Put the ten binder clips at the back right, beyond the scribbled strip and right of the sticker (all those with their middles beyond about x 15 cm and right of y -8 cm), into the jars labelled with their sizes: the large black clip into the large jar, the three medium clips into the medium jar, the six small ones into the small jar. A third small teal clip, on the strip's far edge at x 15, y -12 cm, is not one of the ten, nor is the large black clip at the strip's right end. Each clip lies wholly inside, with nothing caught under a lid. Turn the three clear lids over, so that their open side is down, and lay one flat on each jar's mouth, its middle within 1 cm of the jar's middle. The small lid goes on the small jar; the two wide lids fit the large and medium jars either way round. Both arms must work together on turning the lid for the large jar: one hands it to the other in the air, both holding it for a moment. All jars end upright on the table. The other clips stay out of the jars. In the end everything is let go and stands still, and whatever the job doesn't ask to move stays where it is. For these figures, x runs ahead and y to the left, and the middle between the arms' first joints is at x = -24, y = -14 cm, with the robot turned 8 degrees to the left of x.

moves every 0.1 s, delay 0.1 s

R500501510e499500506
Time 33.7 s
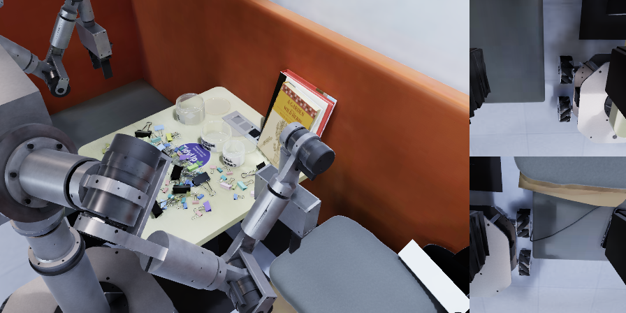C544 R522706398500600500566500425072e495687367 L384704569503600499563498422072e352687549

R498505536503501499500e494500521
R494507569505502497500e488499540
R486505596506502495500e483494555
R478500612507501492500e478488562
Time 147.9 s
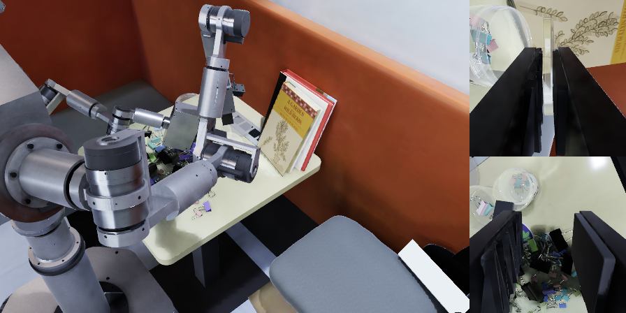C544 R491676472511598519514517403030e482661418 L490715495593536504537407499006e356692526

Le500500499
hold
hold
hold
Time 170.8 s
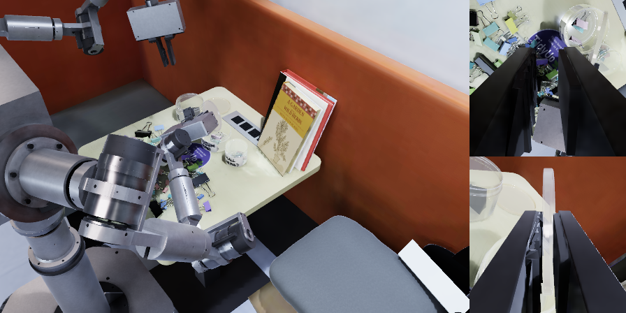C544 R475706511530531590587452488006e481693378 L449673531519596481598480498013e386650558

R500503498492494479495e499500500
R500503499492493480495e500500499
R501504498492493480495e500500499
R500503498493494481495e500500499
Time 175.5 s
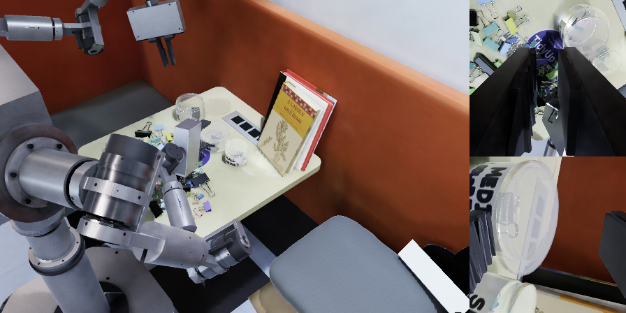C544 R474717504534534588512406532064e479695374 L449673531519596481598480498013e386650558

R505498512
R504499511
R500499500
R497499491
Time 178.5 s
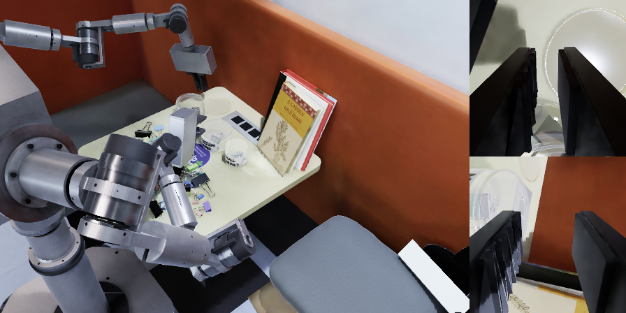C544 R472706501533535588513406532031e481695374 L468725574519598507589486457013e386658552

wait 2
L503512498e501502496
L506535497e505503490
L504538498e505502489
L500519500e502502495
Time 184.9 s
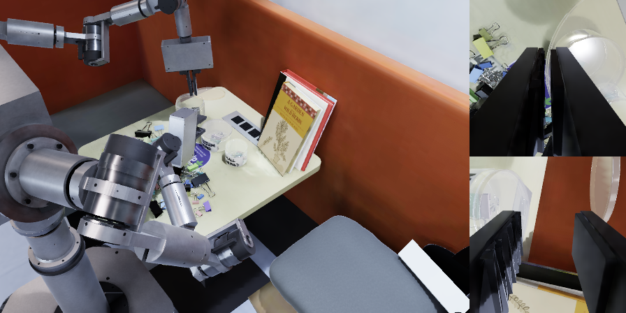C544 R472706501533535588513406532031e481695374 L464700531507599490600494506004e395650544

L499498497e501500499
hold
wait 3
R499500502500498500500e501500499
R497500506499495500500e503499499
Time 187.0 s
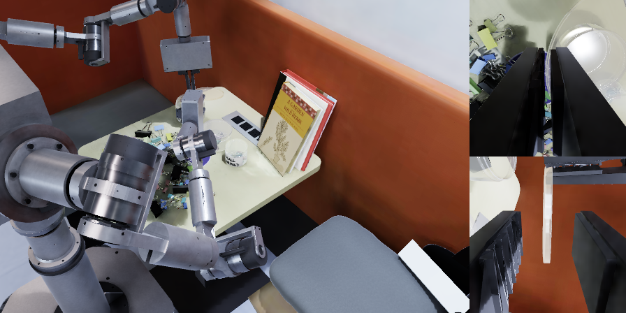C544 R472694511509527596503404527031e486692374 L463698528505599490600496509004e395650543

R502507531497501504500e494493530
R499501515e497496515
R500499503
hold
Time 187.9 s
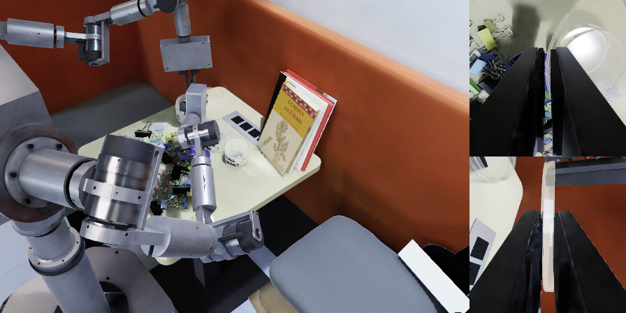C544 R473696520508530595506405530006e485691381 L463698528505599490600496509004e395650543

R500500500499500500495
R500500500500500500495
hold
hold
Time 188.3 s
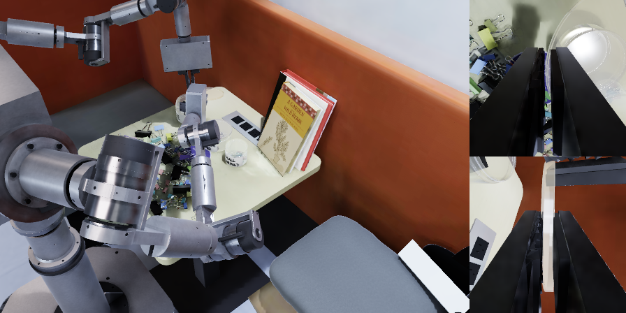C544 R473696520508530595506405530006e485691381 L463698528505599490600496509004e395650543

hold
hold
L500500500500500500514
L500500500500500500509
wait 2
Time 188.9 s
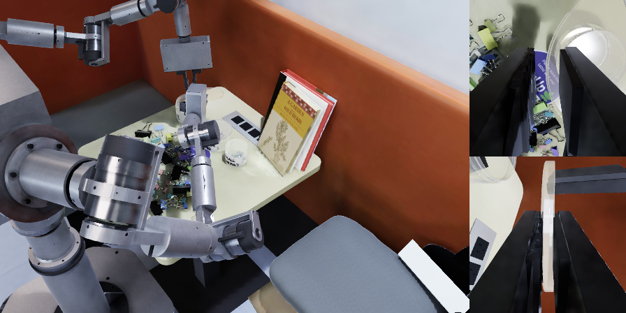C544 R473696520508530595506405530006e485691381 L463698528505599490600496509014e395650543

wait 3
L499485501
L499470503
L492461505500500499540
L482457506500500499540
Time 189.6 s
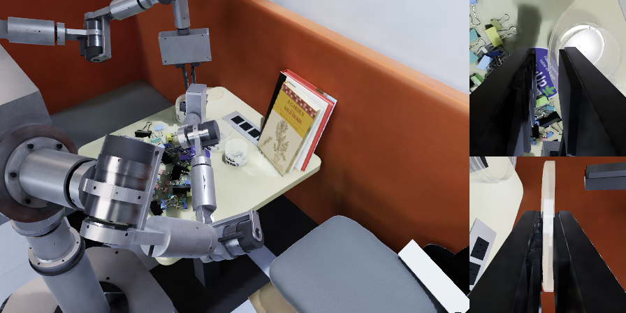C544 R473696520508530595506405530006e485691381 L462690529504599491600496508026e397646544

L480457508500500499534
L481457508500500499519
L490476504
L499495501
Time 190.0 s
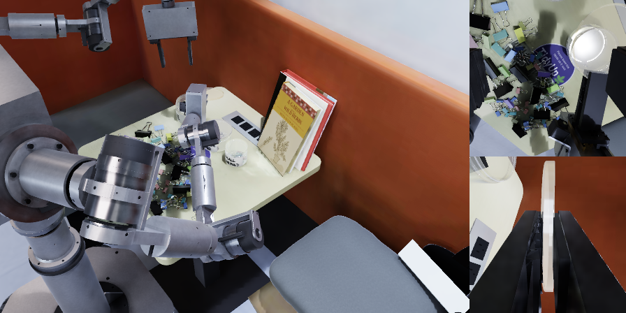C544 R473696520508530595506405530006e485691381 L454673532505599491600495508073e396641548

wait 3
Re501500500
R499500500500500502495e500500501
R499501501500501503495e500500501
R500501501500502505495e500499502
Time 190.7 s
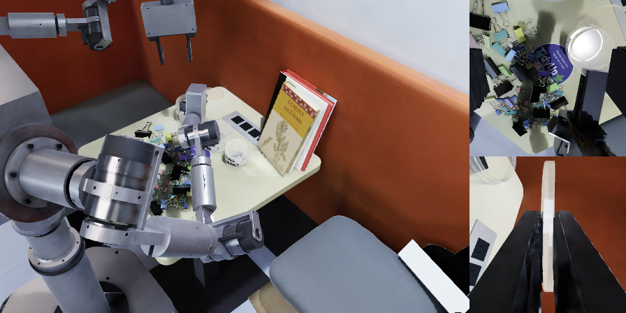C544 R473696520508530595508405530006e485691381 L454672532506599491600495508073e396640549

R499501502501502507495e500500502
R499501502501502508495e499500502
R499501502500503509495e499499503
R498501503501503511495e499499503
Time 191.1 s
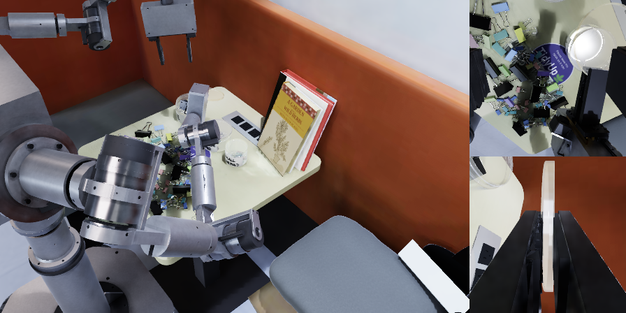C544 R473696521509530595519406528006e485690382 L454672532506599491600495508073e396641549

R498501504501503512495e499499503
R499502504501504513495e499499504
R497501504502505514495e499499504
R497502504501505515495e498499504
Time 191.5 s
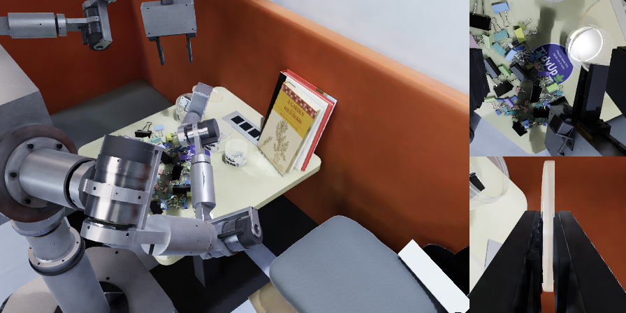C544 R472697522509530595538411525006e484690383 L454672532506599491600495508073e396641549

R497502505501505516495e498499504
R498502505502505517495e499499504
R498502505502505518495e499499504
R497503505501506518495e498499505
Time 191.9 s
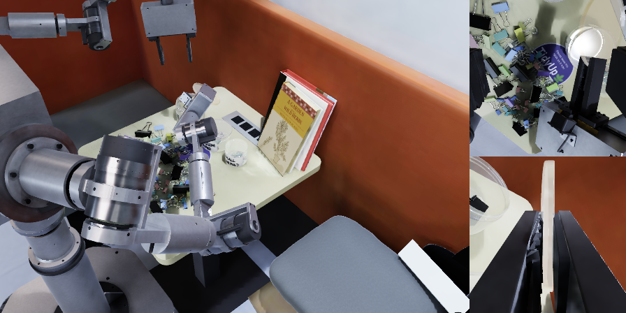C544 R471698524509530595558421519006e483690385 L454672532506599491600495508073e396641549

R497502505502506519495e498499505
R496502505502506520495e498499505
R497503505501506520495e498498505
R497502506502506521495e498498505
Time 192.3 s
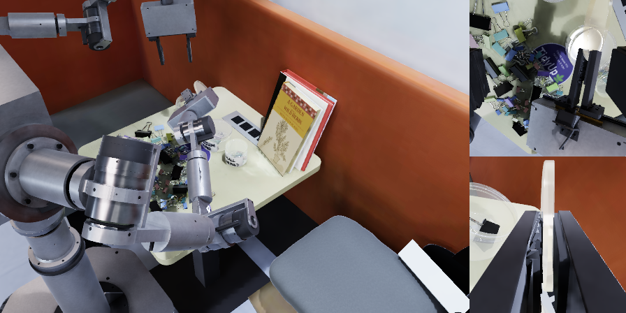C544 R470699526509530595581442510006e483689387 L454672532506599491600495508073e396641549

R496502506502507521495e498498505
R496502506502507521495e498498506
R496502506503506522495e498498505
R496503505502506522495e498499505
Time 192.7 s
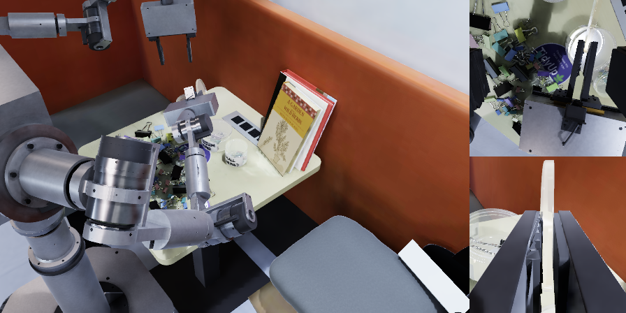C544 R469700529509530595596471499006e482688390 L454672532506599491600495508073e396641549

R496503506502507522495e497498506
R496503506502507522495e497498506
R496503506502506521495e498498505
R496502506502507521495e498498505
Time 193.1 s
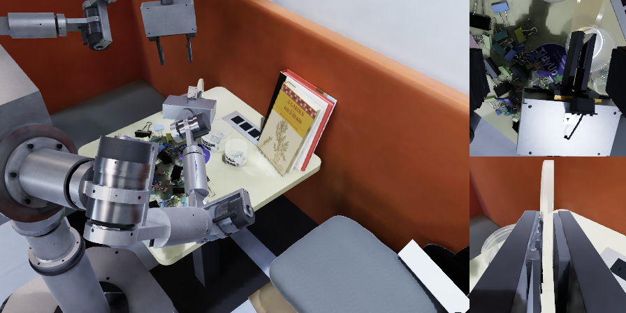C544 R467701532509529595599510487006e480688392 L454672532506599491600495508073e396641549

R496502505502507522495e498498505
R496502505502506522495e498498505
R496502505502506521495e498498505
R496502505502506521495e498498505
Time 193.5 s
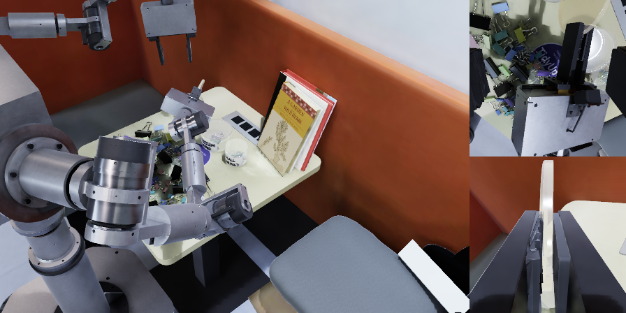C544 R466702534509529595588542478006e479687394 L454672532506599491600495508073e396641549

R496502505502506521495e497498505
R496502505502506520495e497498505
R496502505502506519495e498498505
R497502505502506519495e498498505
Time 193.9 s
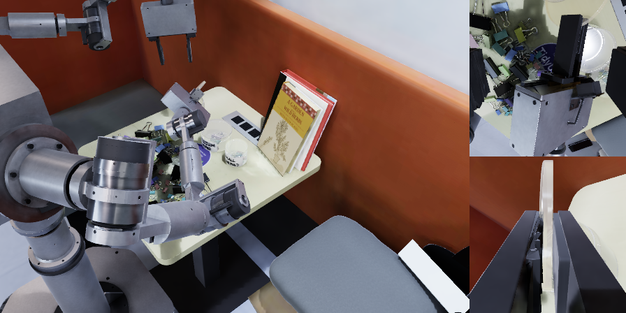C544 R464703536509529595567569472006e478686396 L454672532506599491600495508073e396641549

R496502504502506518495e498498504
R496502504501505517495e498498504
R497501504501504517495e498498504
R498502503502505516495e498499503
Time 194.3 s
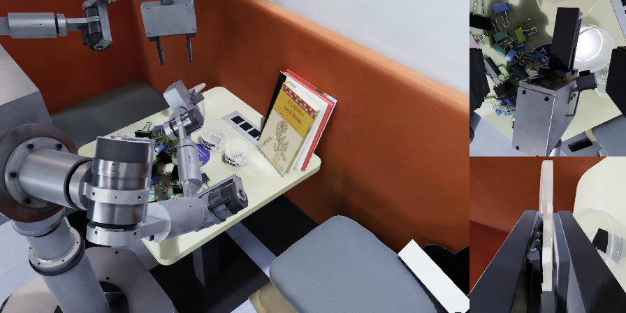C544 R463704538509529595544584470006e477685398 L454672532506599491600495508073e396641549

R497502503502505515495e498499503
R497501503501504514495e498498504
R498501503501504513495e499498503
R498501503501503511495e499498503
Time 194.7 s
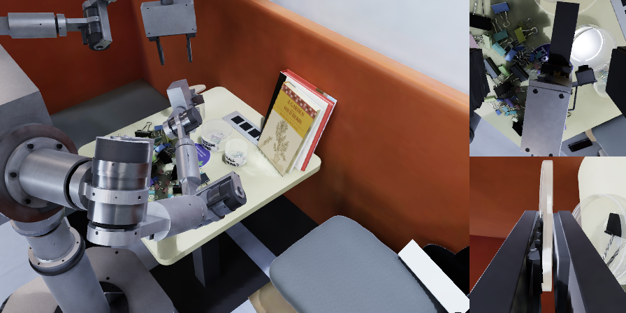C544 R462705539510529595521593470006e477685399 L454672532506599491600495508073e396641549

R497501503501503510495e499499502
R498501502501503510495e499499502
R498501501501502508495e499499501
R499501501500502507495e499499501
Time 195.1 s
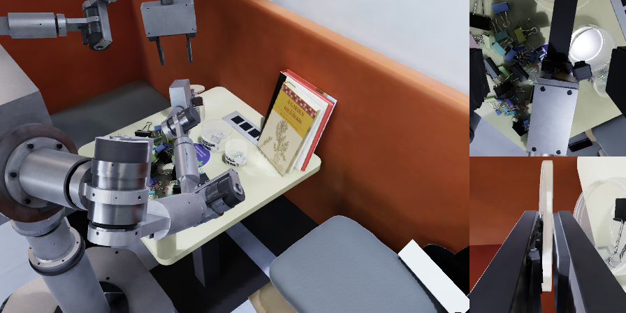C544 R461705540510529595505595471006e476684400 L454672532506599491600495508073e396641549

R499500501500501505495e499499502
R499500501501501504495e500499501
Re500500501
Re500500500
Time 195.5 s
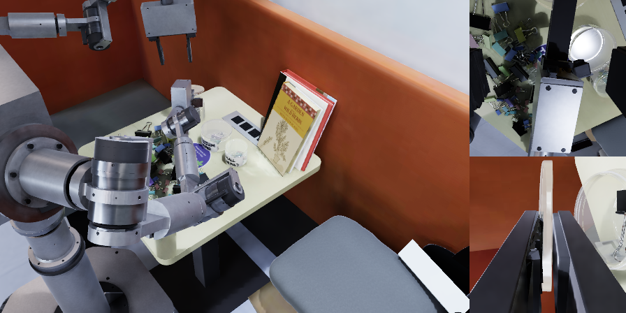C544 R460705541509529595498596471006e476684401 L454672532506599491600495508073e396641549

hold
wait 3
R499506500
R499512500
R498513500
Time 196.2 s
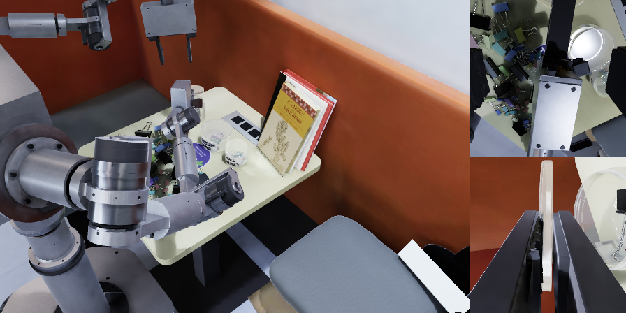C544 R460707541509528595498596472006e475684401 L454672532506599491600495508073e396641549

R498514500
R498514500
R498514499
R499508499
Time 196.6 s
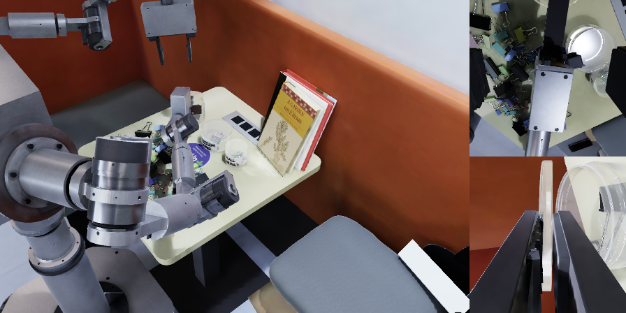C544 R459713541509529595498596472006e473685400 L454672532506599491600495508073e396641549

R500507500
R500510500
R499506500499500500540
R500502500499500500540
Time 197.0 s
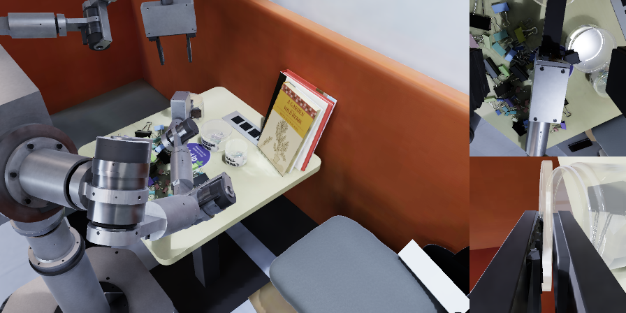C544 R459716541509529595497596471016e471686400 L454672532506599491600495508073e396641549

R500500500500500500537
R500500500500500500519
hold
hold
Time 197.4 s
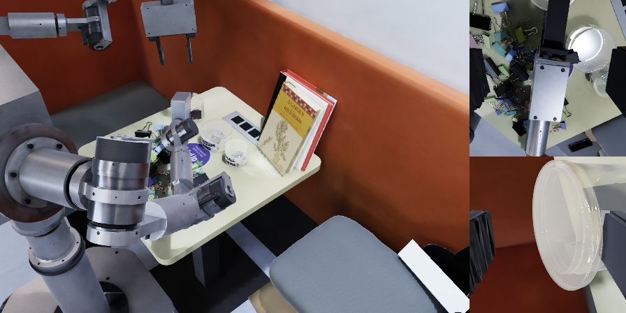C544 R459717541509529595497596471064e471686400 L454672532506599491600495508073e396641549

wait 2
R498500494
R497501489
R497503487
R497502487
